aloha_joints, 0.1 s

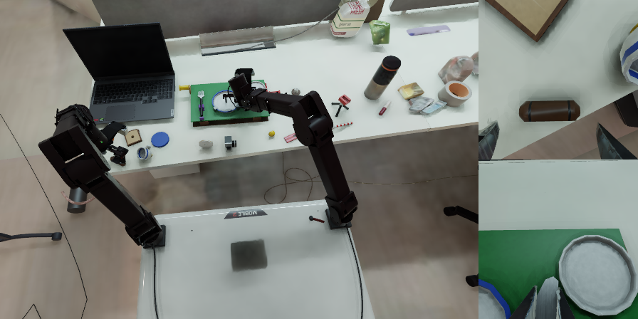R joints 32 133 99 -8 29 24, 545 -51 51, 78 -6 -62, -8 -100 0, 17. L joints 28 104 75 -59 1 60, 297 461 45, 1 -4 -100, -52 -86 2, 87. Camera -198 31 886, 46 -3 -89, -10 -100 -2
[0.480, 1.823, 1.312, -1.032, 0.020, 1.042, 0.99, 0.556, 2.322, 1.723, -0.142, 0.509, 0.415, 0.20]

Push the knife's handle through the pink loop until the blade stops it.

[0.480, 1.823, 1.312, -1.032, 0.020, 1.042, 1.00, 0.564, 2.306, 1.691, -0.131, 0.514, 0.432, 0.00]
